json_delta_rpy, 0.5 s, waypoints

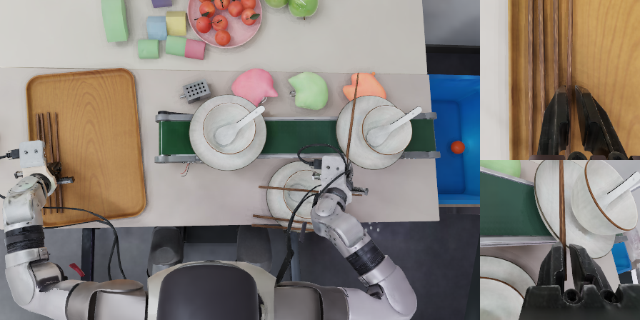R 251 -307 117, 69 -45 -57, -14 -85 51, 6. L 253 370 24, 46 6 -88, 13 -99 0, 8. Camera 162 1 934, 12 -8 -99, 0 -100 8

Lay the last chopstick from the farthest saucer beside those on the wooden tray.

{"right": {"position": {"x": 16.7, "y": 35.3, "z": 42.6}, "rotation": {"roll": 7.4, "pitch": -4.6, "yaw": 4.2}, "grip": 0.00}, "left": {"position": {"x": 36.4, "y": -53.4, "z": 50.0}, "rotation": {"roll": -6.4, "pitch": -7.6, "yaw": -1.1}, "grip": 0.31}}
